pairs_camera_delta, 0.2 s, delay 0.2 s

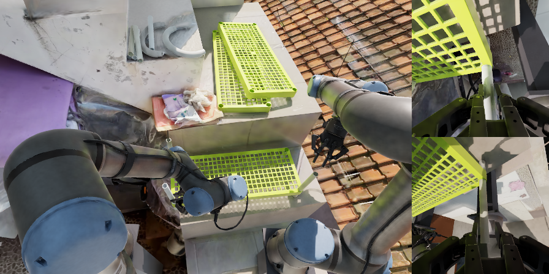R 429 95 907, -41 90 13, 86 43 -28, 29. L -119 236 921, -69 28 67, -19 82 -54, 18. Camera 1019, 0 -57 -82

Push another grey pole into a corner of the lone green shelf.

R: position x=+0 y=+0 z=+0 rotation rx=+0.0 ry=+0.0 rz=-0.1 grip=-1 | L: position x=+1 y=+3 z=+5 rotation rx=+0.0 ry=-0.1 rz=+0.0 grip=-18
